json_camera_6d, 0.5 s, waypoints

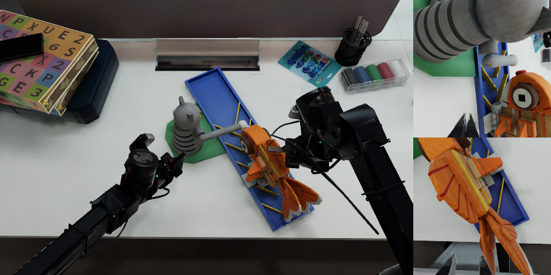R 195 51 748, -11 26 96, 99 11 8, 18. L -68 57 867, 45 -33 83, 64 -53 -56, 0. Camera 938, -2 -47 -88
{"right": {"position": [0.195, 0.051, 0.748], "rotation": [0.084, -0.958, 0.273, 0.991, 0.110, 0.080], "gripper": 0.018}, "left": {"position": [-0.068, 0.057, 0.867], "rotation": [-0.625, -0.780, 0.029, 0.637, -0.531, -0.559], "gripper": 0.000}}

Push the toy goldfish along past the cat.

{"right": {"position": [0.204, 0.077, 0.751], "rotation": [0.559, -0.768, 0.313, 0.819, 0.571, -0.061], "gripper": 0.018}, "left": {"position": [0.005, 0.050, 0.919], "rotation": [-0.778, -0.563, -0.277, 0.606, -0.556, -0.569], "gripper": 0.000}}
